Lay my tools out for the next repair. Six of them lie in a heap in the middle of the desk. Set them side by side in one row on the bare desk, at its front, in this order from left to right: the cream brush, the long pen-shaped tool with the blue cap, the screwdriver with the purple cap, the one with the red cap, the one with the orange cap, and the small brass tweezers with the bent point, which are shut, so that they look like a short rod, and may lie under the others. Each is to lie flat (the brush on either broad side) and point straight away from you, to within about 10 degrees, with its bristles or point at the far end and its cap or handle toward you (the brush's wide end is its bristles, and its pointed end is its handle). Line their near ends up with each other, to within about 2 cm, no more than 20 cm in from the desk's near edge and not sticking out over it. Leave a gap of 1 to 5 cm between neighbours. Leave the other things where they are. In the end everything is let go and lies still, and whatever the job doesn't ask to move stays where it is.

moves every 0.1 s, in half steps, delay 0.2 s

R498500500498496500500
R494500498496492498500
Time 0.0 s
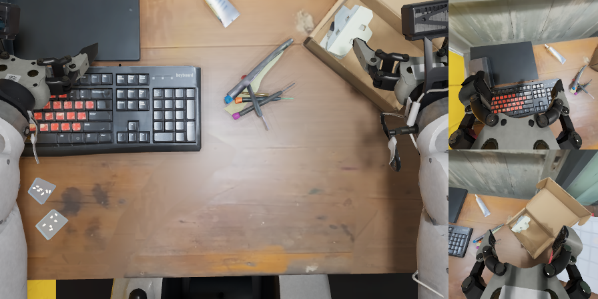C589 R555663290487557581599500516121e569658167 L436663288514561578599497484121e426654166

R490500499490484497500
R484500499486478495500
R484496501483472493500
R482496501481468491500
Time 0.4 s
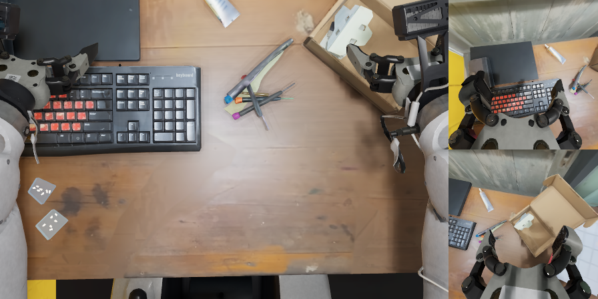C589 R553663289480562576597500525121e571658171 L436663288514561578599497484121e426654166

R482494503483468489500e563476565
R480494504483468489500e571466565
R484498499483466485500
R482498501483466485500
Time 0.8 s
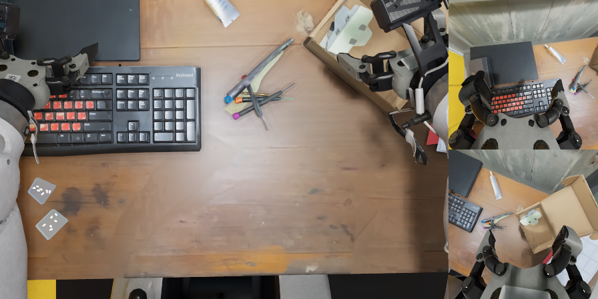C589 R547663288467572561589501546121e579655182 L436663288514561578599497484121e426654166

R478496502485468485500e566446569
R480496502485468483500e584426570
R490502501486466479460
R490504503486466479460
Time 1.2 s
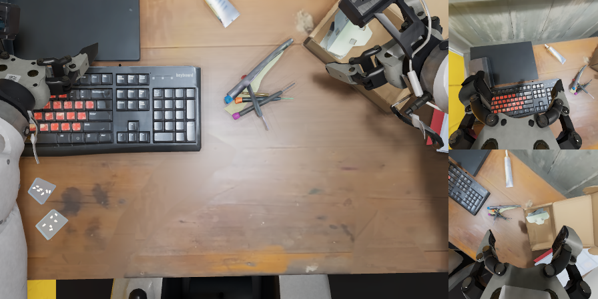C589 R541663287461582542574502567121e590647195 L436663288514561578599497484121e426654166

R484510501488468481460e537426565
R486514503490468479460
R486518501490466477460
R480520502490466479460e499438562
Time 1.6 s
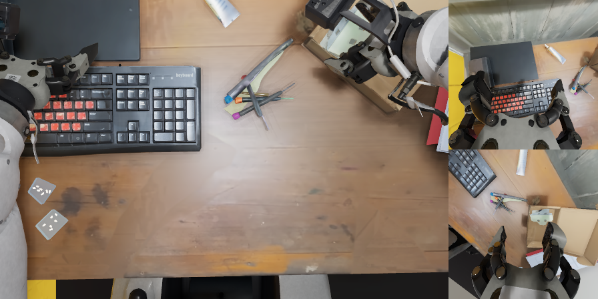C589 R537666286464590524556501583071e599633208 L436663288514561578599497484121e426654166

R480520502492468479476
R482520501492468477490
R474520500494466478500e476448556
R476520502496466478500
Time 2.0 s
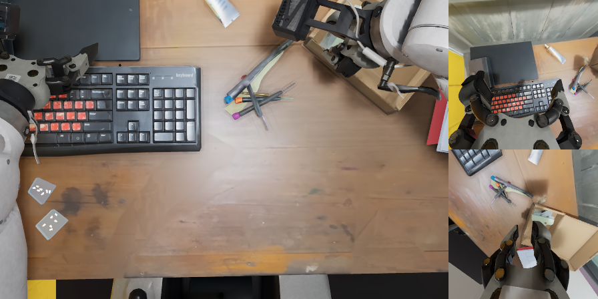C589 R533670285474596509535500594026e598623219 L436663288514561578599497484121e426654166

R478520502498466476500
R472522500498466478500e460458547
R472522498498466480500
R476520500500466480500
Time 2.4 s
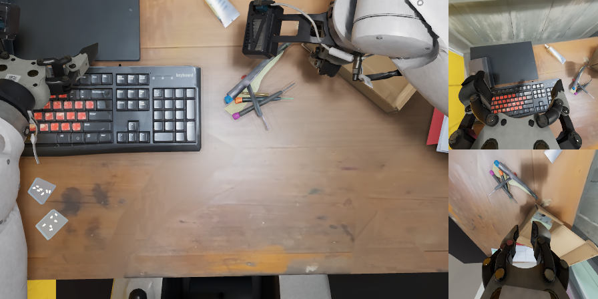C589 R528675285488599502511500599025e592615229 L436663288514561578599497484121e426654166

R472522498501466486500
R470524498501464492500e470478522
R472524498502466496500e478474520
R480522500502466496500
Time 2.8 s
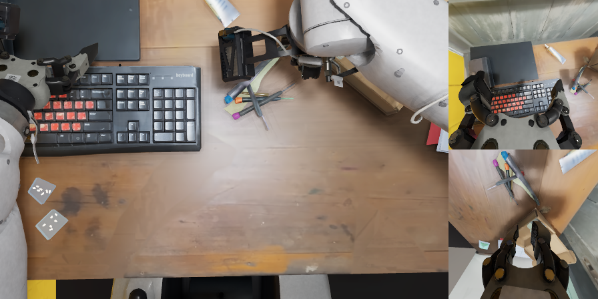C589 R523680284498600500486500599025e585611235 L436663288514561578599497484121e426654166

R476522498500466498500
R474524496500466500500
R471526494500468500500e477468518
R473526494498468500500e468420531
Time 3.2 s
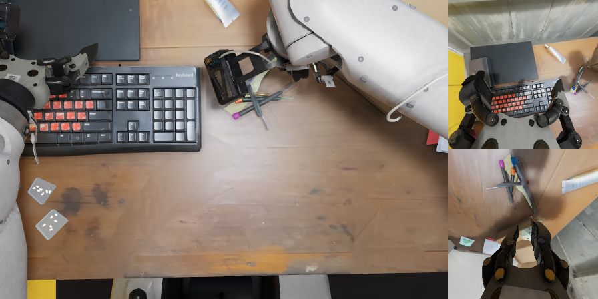C589 R518684284500600501462499592025e580608237 L436663288514561578599497484121e426654166

R486518503502468496500
R493512509504472496500
R490512505502478496500
R496504506502488496500
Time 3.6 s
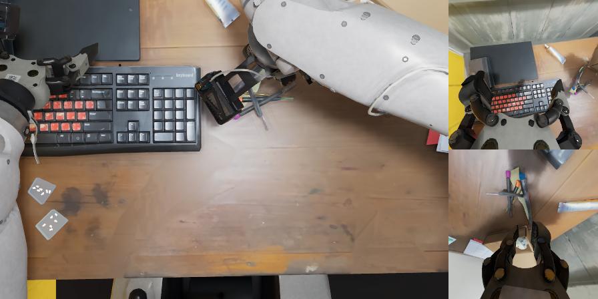C589 R512690282498600499442500582025e575598241 L436663288514561578599497484121e426654166

R496504504502490498500
R492506503502488500500e480480506
R492510501502486500500e476480506
R492508503502486498500
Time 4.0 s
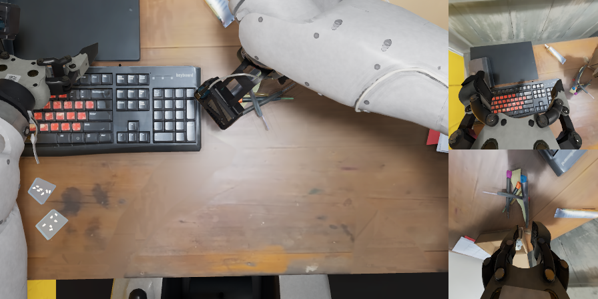C589 R511691282499600499434500575025e570593243 L436663288514561578599497484121e426654166

R494506502500490498500
R492504501500492500500
R496504498e484484503
R498504498e486484503
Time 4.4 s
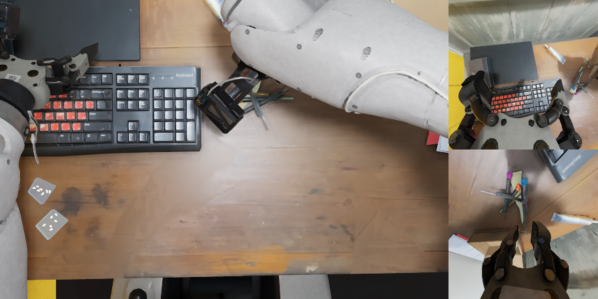C589 R509693283499600500428500570025e566591244 L436663288514561578599497484121e426654166

hold
hold
hold
hold
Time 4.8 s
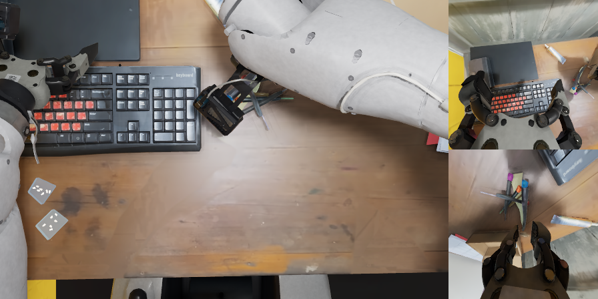C589 R509693282500600500427500569025e565589244 L436663288514561578599497484121e426654166

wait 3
R502504500
R502508500
R502520498e480490502
R502532496e472492502
R506536500
R502538500
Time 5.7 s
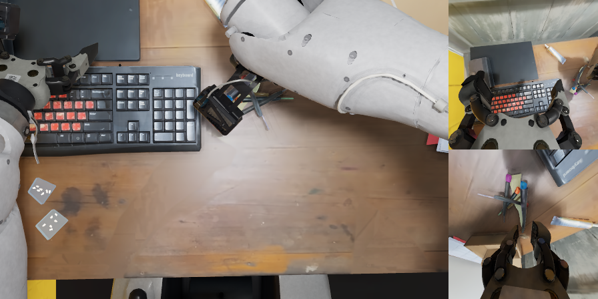C589 R509696282499600500428499569025e563589244 L436663288514561578599497484121e426654166

R500540496
R500536496e470506500
R500530496e468496501
R504520500
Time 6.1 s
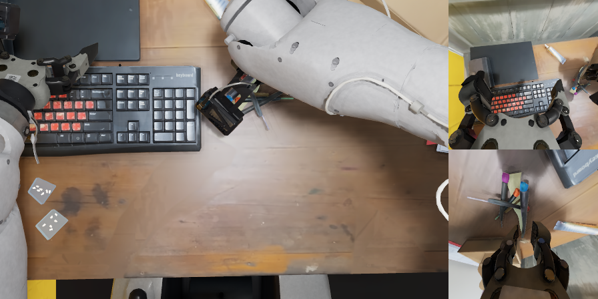C589 R509703282499600500428499569025e559591245 L436663288514561578599497484121e426654166

R502516500
R500516498
R500518496e480500500
R500514498e476494500
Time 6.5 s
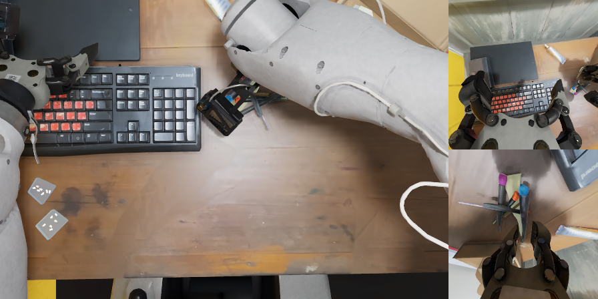C589 R509707283500600500427499569025e555591245 L436663288514561578599497484121e426654166

R504510500
R502508502
R500506498
R500504498
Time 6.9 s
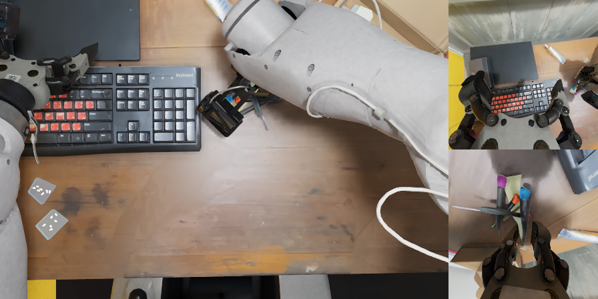C589 R509709282500600500427500569025e552591245 L436663288514561578599497484121e426654166

hold
hold
R500504496
R500504496
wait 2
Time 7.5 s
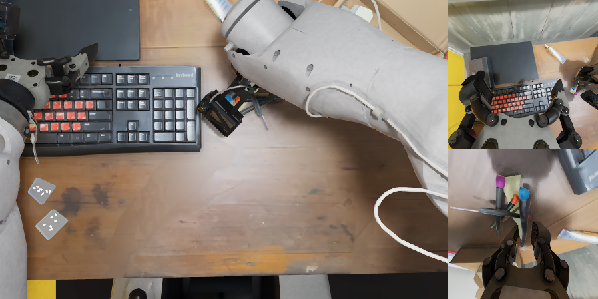C589 R509710282499600500427500569025e552592245 L436663288514561578599497484121e426654166

hold
R500500500500500500475
R500500500500500500475
R500500500500500500487
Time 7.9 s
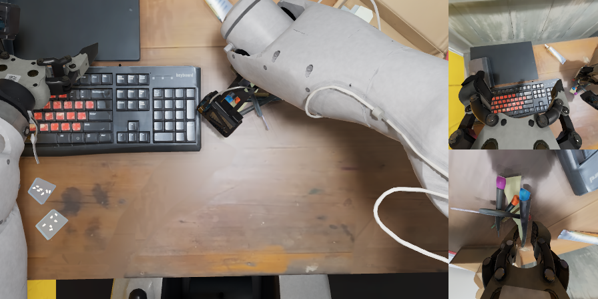C589 R509710282499600500427500569020e552592245 L436663288514561578599497484121e426654166

R500500500500500500491
R500500500500500500491
R500500500500500500491
R500498500
R500496500
R500490500
R500482500
R500468500e492462501
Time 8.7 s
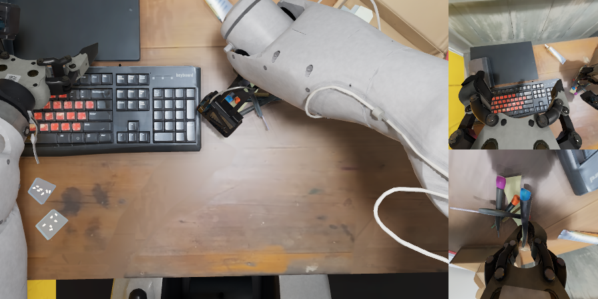C589 R509710282500600500427500569010e552591245 L436663288514561578599497484121e426654166

R500458502e490452499
R502452506
R500452504
R500464502
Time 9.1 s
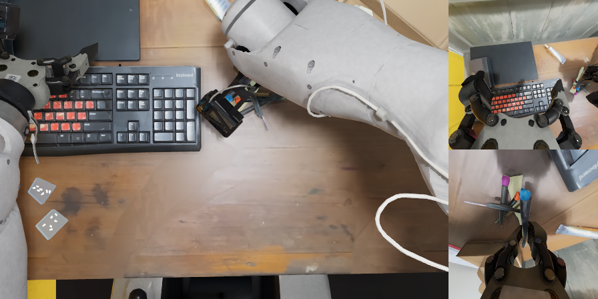C589 R509704282500600500427500569010e551585245 L436663288514561578599497484121e426654166

R500476502
R500488500e492482497
R500494500e490488499
hold
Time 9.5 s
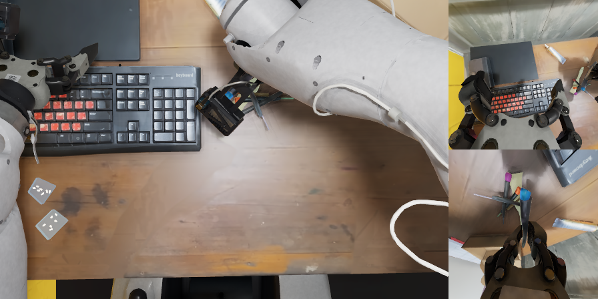C589 R509698282500600500427500569010e552580244 L436663288514561578599497484121e426654166

hold
hold
R499498488500494500491
R500500478502490500491
R500500452502480498491
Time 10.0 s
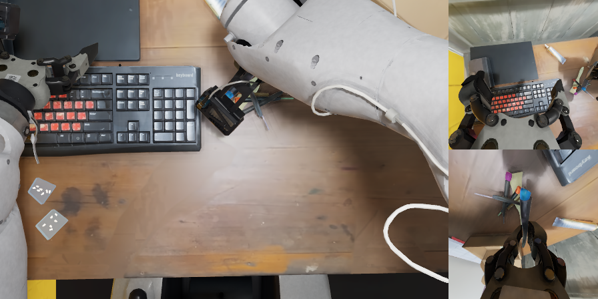C589 R509698282500600500427500568010e551579244 L436663288514561578599497484121e426654166

R505500433502472496491
R504498448500480498491
R504498450502480498491
R503498442504474498491e498472494
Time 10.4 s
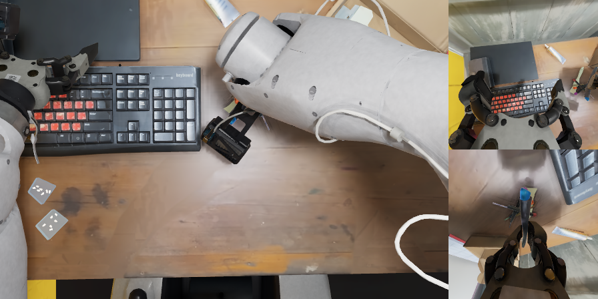C589 R509698273501600501418500557010e551575243 L436663288514561578599497484121e426654166

R503500436502474498491
R503498436502472498491
R503498432502470498491
R503498436502474498491
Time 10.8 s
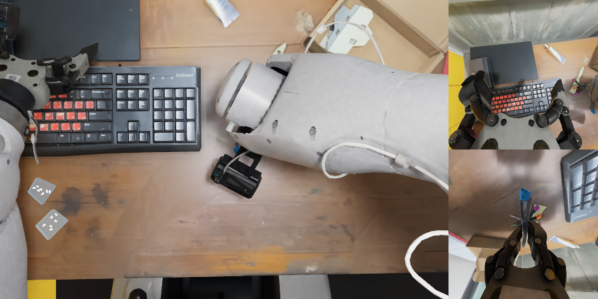C589 R509698262501600504409500542010e551570242 L436663288514561578599497484121e426654166

R501500436502474500491
R498502430504470500491e502498500
R501502434502472500491e502502500
R499510432500474500491
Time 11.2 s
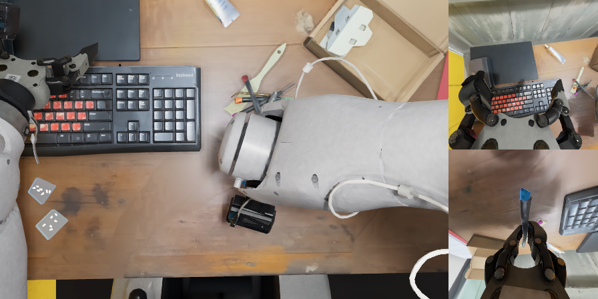C589 R510698249501600507403500524010e550567242 L436663288514561578599497484121e426654166

R501518434502474500491
R501520436502476500491
R502528450500482498491
R501532464500486498491
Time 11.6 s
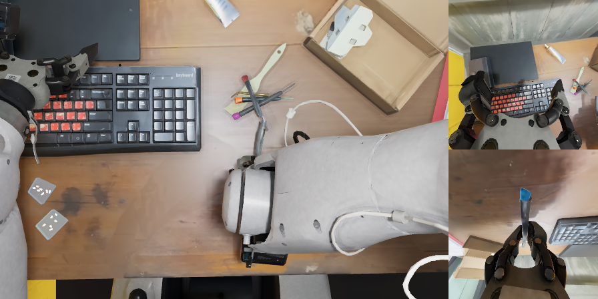C589 R510700237500600510400499505010e548569242 L436663288514561578599497484121e426654166

R500530472500488500491e501540508
R501520482500492500491e511532509
R499520488
R498520494
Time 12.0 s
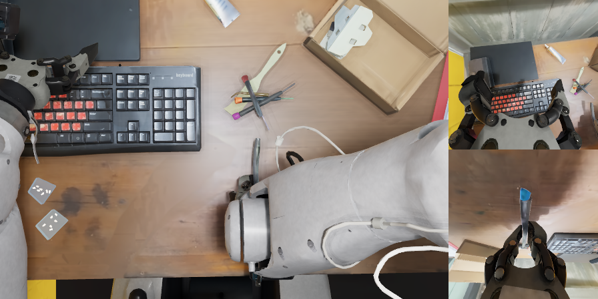C589 R510705231500599510400500495010e545574243 L436663288514561578599497484121e426654166

R500518498
R500516498
R500516500e510522503
R500510500e512518503
